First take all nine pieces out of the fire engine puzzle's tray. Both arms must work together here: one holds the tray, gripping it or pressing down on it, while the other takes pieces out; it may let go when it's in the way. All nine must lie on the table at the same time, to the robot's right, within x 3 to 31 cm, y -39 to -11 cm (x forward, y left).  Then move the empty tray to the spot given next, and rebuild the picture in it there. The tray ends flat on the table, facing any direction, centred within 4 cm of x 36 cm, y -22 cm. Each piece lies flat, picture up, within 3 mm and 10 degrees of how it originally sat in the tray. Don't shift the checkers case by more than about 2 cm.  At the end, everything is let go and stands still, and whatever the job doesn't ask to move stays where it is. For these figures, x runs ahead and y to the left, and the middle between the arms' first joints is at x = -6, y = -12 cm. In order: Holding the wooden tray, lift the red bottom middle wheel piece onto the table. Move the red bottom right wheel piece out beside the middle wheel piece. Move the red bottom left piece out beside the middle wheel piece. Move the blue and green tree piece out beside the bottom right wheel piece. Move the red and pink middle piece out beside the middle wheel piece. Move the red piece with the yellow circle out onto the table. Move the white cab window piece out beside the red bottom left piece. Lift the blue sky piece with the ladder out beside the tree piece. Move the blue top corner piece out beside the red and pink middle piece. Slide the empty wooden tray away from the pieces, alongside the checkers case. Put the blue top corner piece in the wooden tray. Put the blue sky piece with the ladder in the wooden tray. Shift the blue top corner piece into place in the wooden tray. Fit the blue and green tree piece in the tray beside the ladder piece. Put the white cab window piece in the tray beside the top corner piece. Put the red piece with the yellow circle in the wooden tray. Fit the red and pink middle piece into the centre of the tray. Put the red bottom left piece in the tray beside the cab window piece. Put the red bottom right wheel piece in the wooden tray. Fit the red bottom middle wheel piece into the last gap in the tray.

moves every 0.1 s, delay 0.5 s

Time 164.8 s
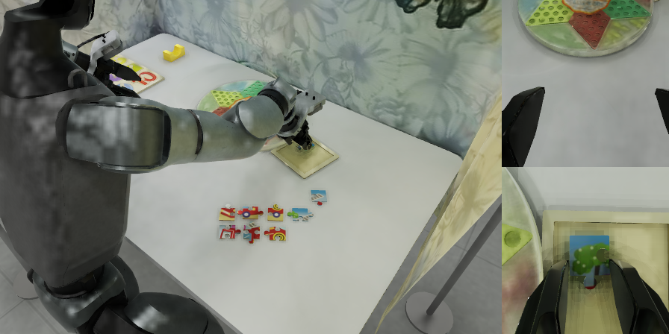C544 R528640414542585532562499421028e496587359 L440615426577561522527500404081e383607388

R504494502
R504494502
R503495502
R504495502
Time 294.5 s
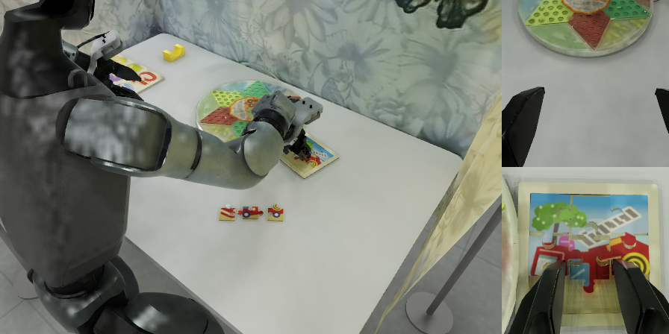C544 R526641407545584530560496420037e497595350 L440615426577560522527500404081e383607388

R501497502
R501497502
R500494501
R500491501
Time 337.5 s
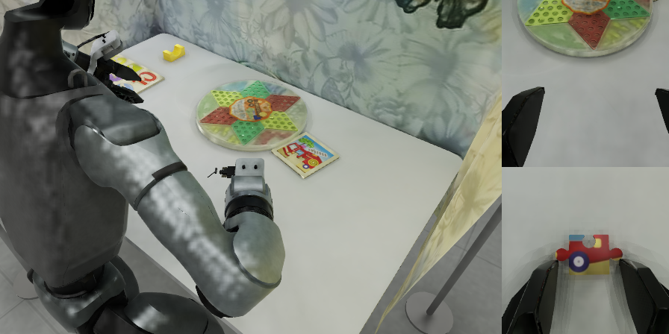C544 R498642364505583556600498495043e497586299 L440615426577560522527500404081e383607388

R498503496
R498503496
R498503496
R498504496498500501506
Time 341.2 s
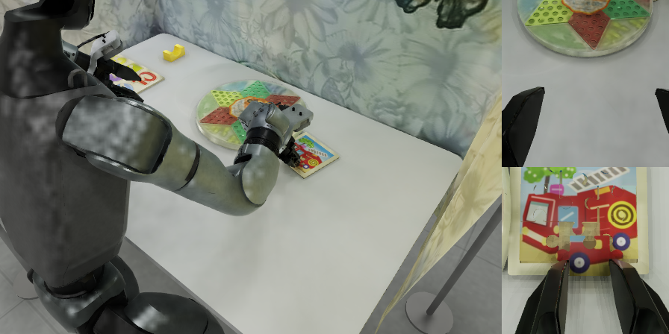C544 R520640400544585529560497420028e496601342 L440615426577560522527500404081e383607388

R498496505
R498496505
R498496505
R498496505
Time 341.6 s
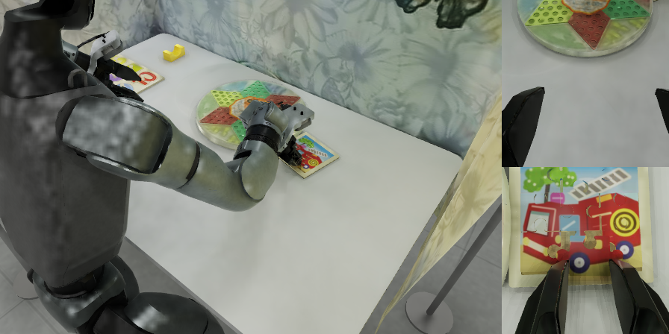C544 R521641401545584528558496419028e496600344 L440615426577560522527500404081e383607388

R498496505
R498496505
R498496505
R499496504
R499497503
R499497503
R499498503
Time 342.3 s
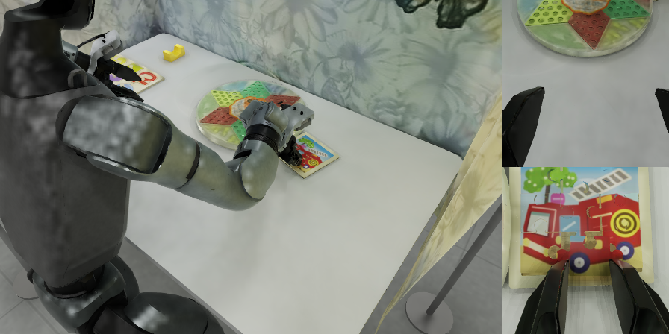C544 R521641401545584528558496419028e496600344 L440615426577560522527500404081e383607388

R499498503
R500498502
R500497502
R500497502
R500497502
R500497502
R500497502
R500498502
R501498502
R500498502
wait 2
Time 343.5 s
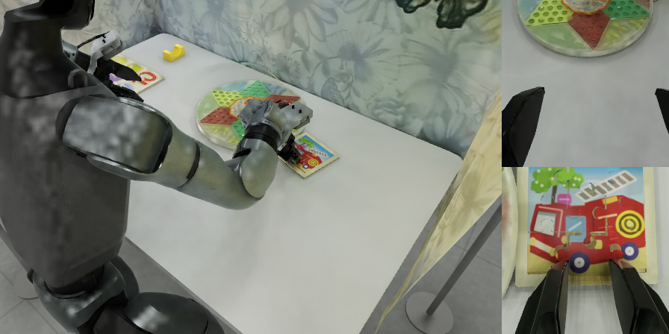C544 R521640402545584530559496420028e496600344 L440615426577560522527500404081e383607388

hold
R501499501501499501500
R501500502501498500500
R501501501
R502502499
R503502499
R504501498
R504501498
R503500499
R503500498
R503500498
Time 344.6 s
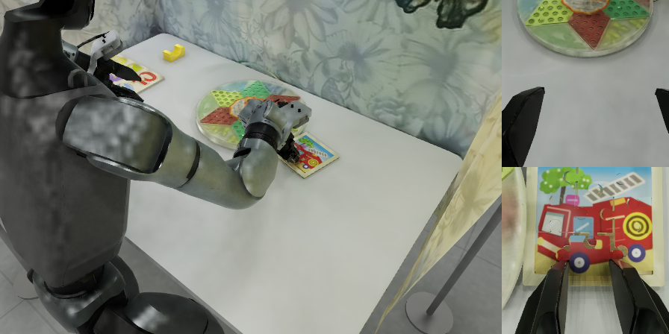C544 R520640403544584532561498421028e496600344 L440615426577560522527500404081e383607388

R503500498
R503500498
R503500498
R503500498
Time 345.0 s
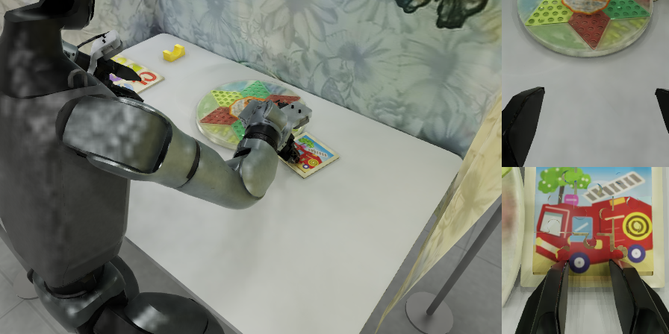C544 R520641403544584531561497421028e496600344 L440615426577560522527500404081e383607388

R502500499
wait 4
R501500499
hold
hold
R501500500500500501514
R501500499500500501508
hold
hold
hold
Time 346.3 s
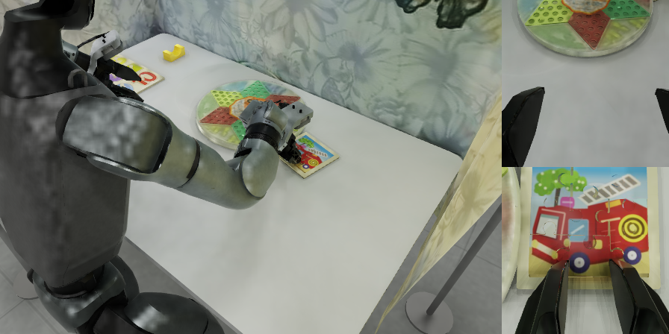C544 R521640403545584531561497421028e496600344 L440615426577560522527500404081e383607388

hold
hold
hold
hold
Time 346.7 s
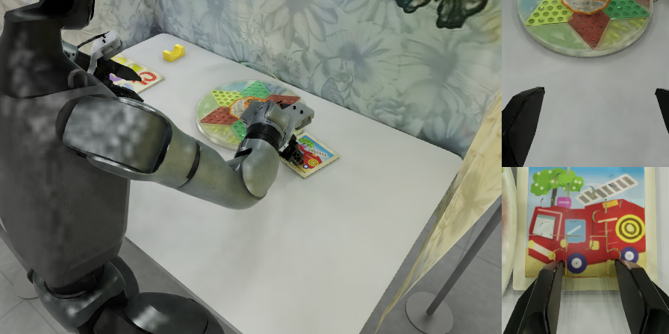C544 R521641402545584531561496421036e496600344 L440615426577560522527500404081e383607388

R499497501
R499494501
R505487504500499500534
R512482508500500500534
R510488505500500500520
R504498500
hold
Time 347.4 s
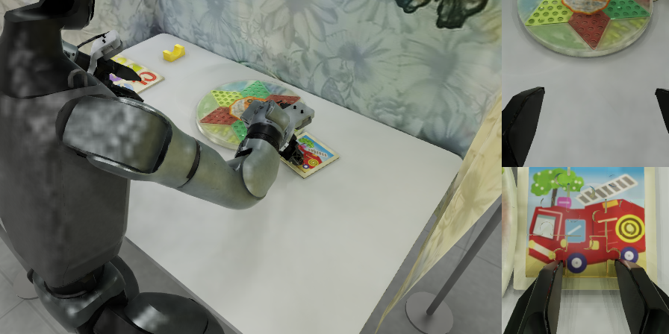C544 R521640402544584531561497421036e497599344 L440615426577560522527500404081e383607388

hold
hold
hold
hold
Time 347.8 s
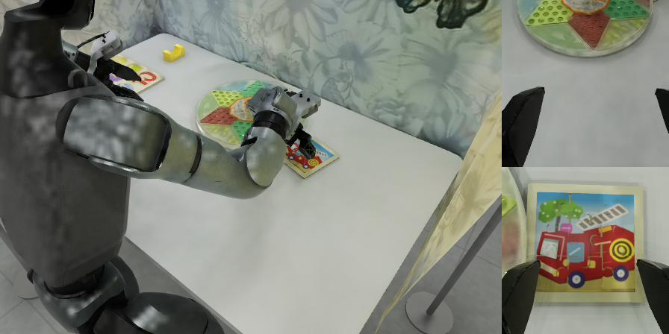C544 R525635404545584531561497421069e498596346 L440615426577560522527500404081e383607388

R493485489499500500513
R486468479499500500513
R480465475503496498506
R480472476505493497500
R484480478505493496500
R490485489504495498500
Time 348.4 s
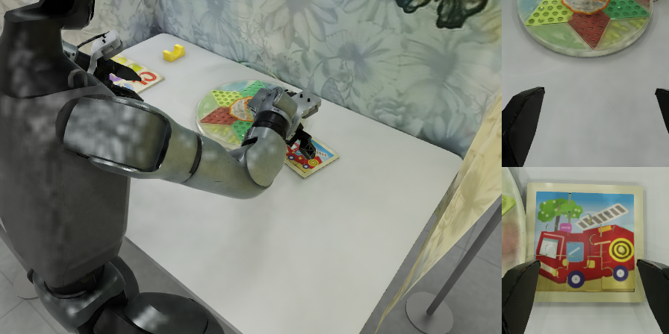C544 R524635403545584530561496421075e498597344 L440615426577560522527500404081e383607388

R491489491503496498500
R492492489502497498500
R492494488502497498500
R494494491502497499500
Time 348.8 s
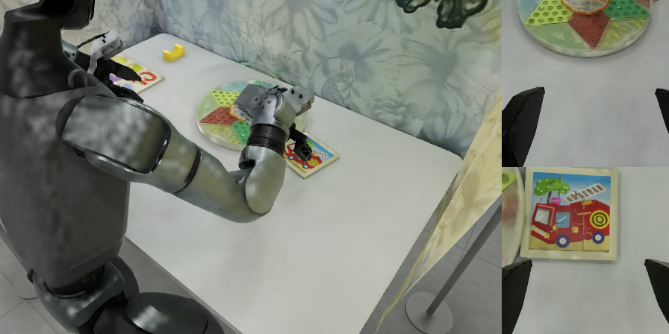C544 R518625393545582535564497424081e498600337 L440615426577560522527500404081e383607388

R495495492
R495496492501498499500
R495497492
R496497492500498499500e505494487
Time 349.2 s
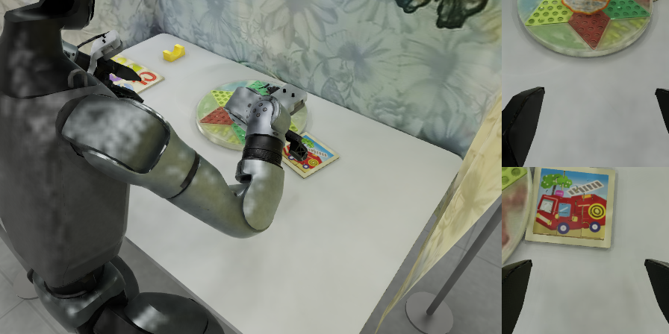C544 R515622390546580539568497426081e498601332 L440615426577560522527500404081e383607388

R496497493500498499500e507492487
R495500495
R494503499
R497503499
